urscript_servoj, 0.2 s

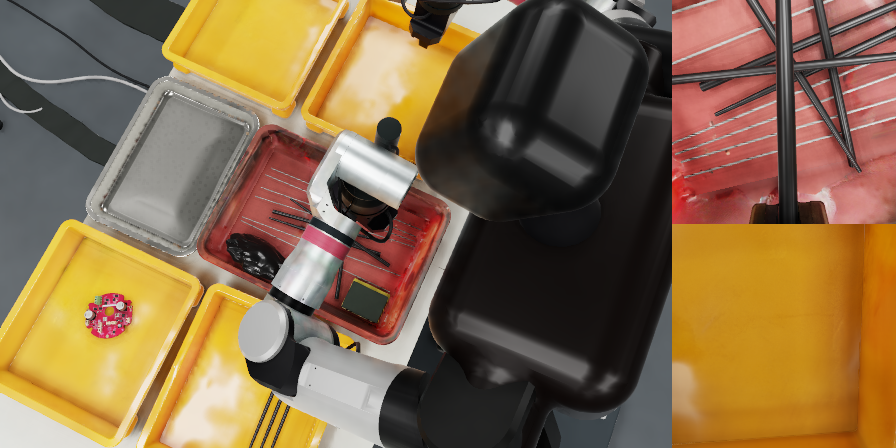R joints -12 -44 -20 -112 -45 108 -80, 252 -424 156, -1 -3 -100, -9 -100 3, 45. L joints -76 22 -68 -105 54 97 -80, 226 -42 147, 0 -1 -100, 97 -26 0, 7. Camera 166 204 1104, 9 -20 -97, -91 -42 0
servoj([-0.2087, -0.7732, -0.3463, -1.9469, -0.7931, 1.8778, -1.3905]) # right
rq_move(0) # right
servoj([-1.3189, 0.3778, -1.1860, -1.8243, 0.9508, 1.6980, -1.4017]) # left
rq_move(216) # left

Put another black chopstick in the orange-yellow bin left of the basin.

servoj([-1.3450, 0.3849, -1.1741, -1.8482, 0.9756, 1.7228, -1.4182]) # left
rq_move(255) # left
